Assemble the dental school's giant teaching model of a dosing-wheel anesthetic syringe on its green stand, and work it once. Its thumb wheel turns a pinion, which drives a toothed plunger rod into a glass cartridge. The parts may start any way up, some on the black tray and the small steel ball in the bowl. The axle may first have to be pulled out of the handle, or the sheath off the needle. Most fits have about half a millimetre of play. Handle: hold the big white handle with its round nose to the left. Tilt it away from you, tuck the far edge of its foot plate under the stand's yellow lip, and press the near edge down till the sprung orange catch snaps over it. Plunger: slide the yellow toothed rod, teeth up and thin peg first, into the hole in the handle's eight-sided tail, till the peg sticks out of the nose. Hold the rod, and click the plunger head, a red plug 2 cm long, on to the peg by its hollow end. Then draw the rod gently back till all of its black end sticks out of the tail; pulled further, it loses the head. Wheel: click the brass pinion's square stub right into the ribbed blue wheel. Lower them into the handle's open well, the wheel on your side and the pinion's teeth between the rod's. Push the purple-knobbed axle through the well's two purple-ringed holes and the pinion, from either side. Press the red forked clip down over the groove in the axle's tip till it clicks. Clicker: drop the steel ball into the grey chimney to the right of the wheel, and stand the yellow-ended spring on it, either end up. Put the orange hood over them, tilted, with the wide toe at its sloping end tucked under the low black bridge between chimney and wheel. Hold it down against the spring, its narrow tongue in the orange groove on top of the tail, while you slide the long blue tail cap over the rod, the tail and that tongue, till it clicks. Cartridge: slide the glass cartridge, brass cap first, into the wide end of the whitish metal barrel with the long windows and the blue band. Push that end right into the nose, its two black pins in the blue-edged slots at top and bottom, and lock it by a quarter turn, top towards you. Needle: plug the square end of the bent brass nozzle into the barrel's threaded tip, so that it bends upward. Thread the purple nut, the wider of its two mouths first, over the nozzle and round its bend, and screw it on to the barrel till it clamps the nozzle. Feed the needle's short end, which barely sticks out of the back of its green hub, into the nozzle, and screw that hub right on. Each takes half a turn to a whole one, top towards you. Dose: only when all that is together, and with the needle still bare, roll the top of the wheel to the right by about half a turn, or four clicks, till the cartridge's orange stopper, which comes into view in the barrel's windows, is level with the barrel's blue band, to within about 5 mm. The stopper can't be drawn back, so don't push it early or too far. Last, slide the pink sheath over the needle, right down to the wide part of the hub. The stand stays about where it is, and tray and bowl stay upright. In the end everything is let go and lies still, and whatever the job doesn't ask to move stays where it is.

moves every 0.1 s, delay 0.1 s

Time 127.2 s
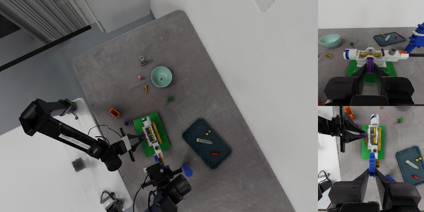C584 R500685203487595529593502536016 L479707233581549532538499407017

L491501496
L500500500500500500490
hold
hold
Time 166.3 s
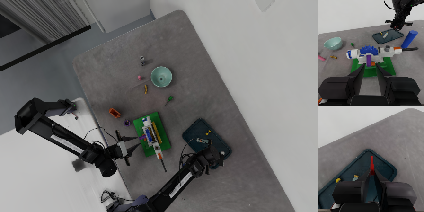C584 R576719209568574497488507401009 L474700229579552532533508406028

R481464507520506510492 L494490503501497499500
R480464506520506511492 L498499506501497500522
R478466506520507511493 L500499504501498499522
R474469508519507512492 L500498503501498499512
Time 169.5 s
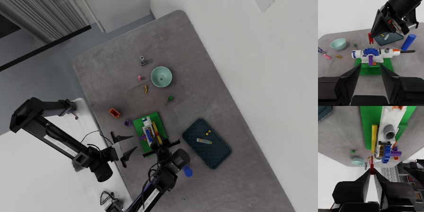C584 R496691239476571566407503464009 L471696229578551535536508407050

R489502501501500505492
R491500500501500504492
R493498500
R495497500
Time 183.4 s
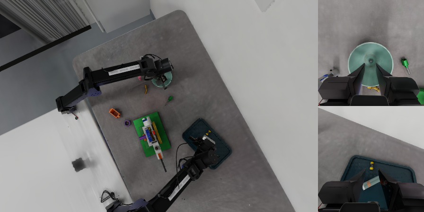C584 R566720233546570554580493441035 L503722317523596512547500412028

R504501500 L501502497
R504500500 L501502497
R504500500 L500502498
R504500500
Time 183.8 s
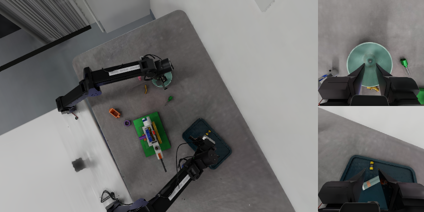C584 R566720233546570554580493441035 L503722316523597512547499412028

R504500500
R504500500
R503501500
R502500501
hold
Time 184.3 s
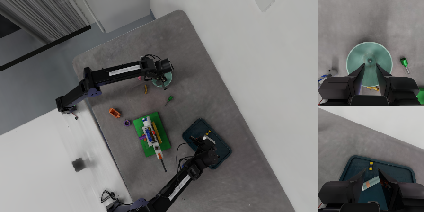C584 R567721233547570554580492440035 L503722316523597511547499412028

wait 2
L501508501
L502514502
L502513503
L503512503
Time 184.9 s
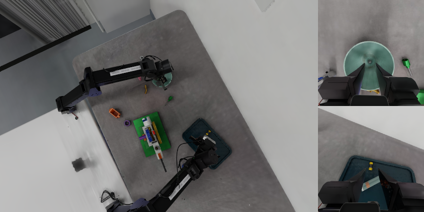C584 R567721233547569554580492440035 L503725316523597511547499412028

L502512503
L501511502
L501510502
L501509502
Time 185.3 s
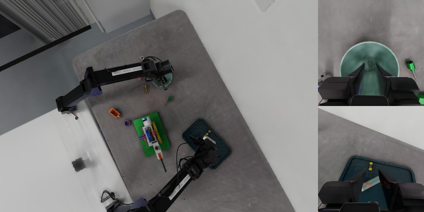C584 R567721233548569554580492440035 L504729317523597511547499412028

L501507502
L500506502
L500507501
L500505501
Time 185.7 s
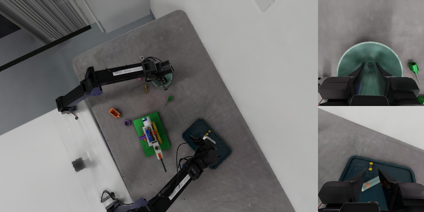C584 R567721233547569554580492440035 L504731317523597511547499412028

L501503501
L500502501500499500473
L500502501500499500473
L500502501500499501487
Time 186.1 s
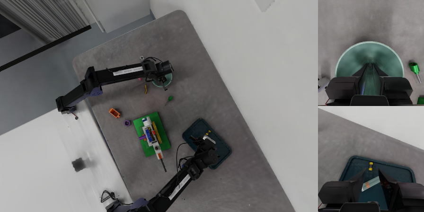C584 R567721233547569554580492440035 L504732317524597511547499411013

L500502501500499501490
L499502501500499501490
L499502500500500500490
L499502500
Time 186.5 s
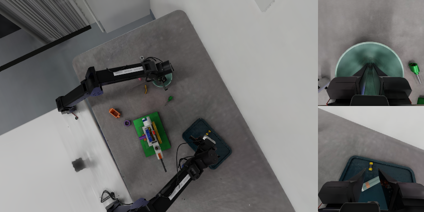C584 R567721233547569554580492440035 L504732317523597511547499411012

L499502501
L499502501
L499502501
L499502501
L499502501
L499502501
L499502501
hold
L499478499
L498455497
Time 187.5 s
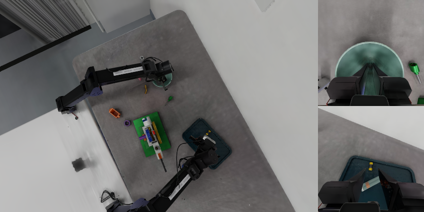C584 R567721233547569554580492440035 L504731317524597511547499412012

L497442485501502498490
L495445471501505497490
L495454456501510496490
L496456451502514494490
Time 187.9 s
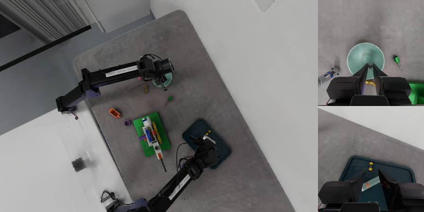C584 R567721233547569554580492440035 L504713311526596511543498410012

L497457450502515493490
L499458451502515492490
L498459450501515492490
L498458450501515492490
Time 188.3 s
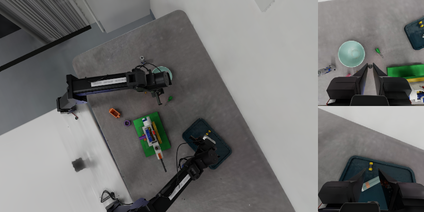C584 R567721233547569554580492440035 L502698292535593507526498403012

L498459448501515492490
L496461447501515493490
L496472451500513494490
L496483458500512494490
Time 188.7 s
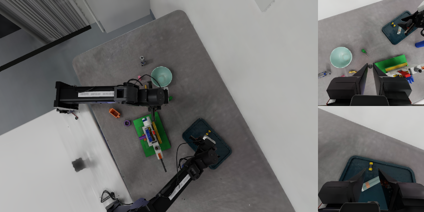C584 R567721233547569554580492440035 L502686273544590501507497400012

L497490461500511494490
L500491474500508495490
L501494473499508495490
L499500469499509494490
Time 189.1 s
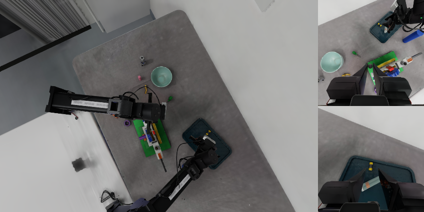C584 R567721233547569554580492440035 L500684260547588495495497400012

L499502460499510493490
L501497469499508494490
L502496472499508494490
L500499469499510494490
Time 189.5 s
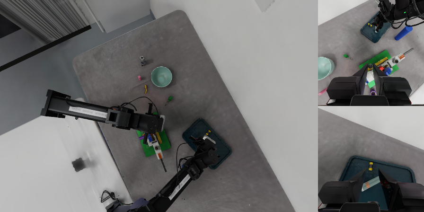C584 R567721233547569554580492440035 L500687248550586490484497401012

L499502460499512493490
L500497471499509494490
L501496473498508494490
L501498470498509493490
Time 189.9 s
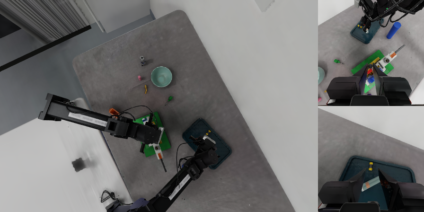C584 R567721233547569554580492440035 L499691237552584483473498404012

L499500464498510494490
L499498469498509495490
L501500479499505495490
L502506485499502496490
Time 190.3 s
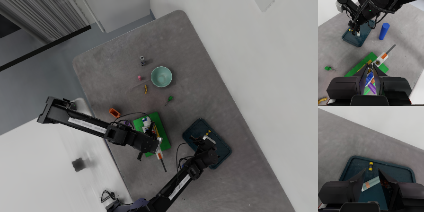C584 R567721233547569554580492440035 L498693227554581477463498407012

L502506487499502497490
L502503489499501497490
L502502491499501497490
L502502492
